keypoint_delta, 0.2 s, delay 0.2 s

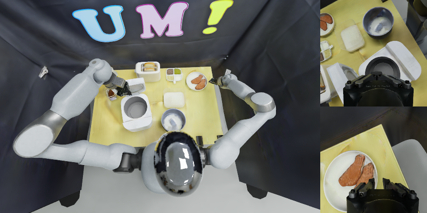R 448 1168 644, -13 89 44, 92 27 -27, 20. L -195 827 368, 29 96 4, -38 16 -91, 0. Camera 1250, -1 94 33, 100 1 0

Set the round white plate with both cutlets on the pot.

R497514506504500499495498502 L500500500500500501500500501
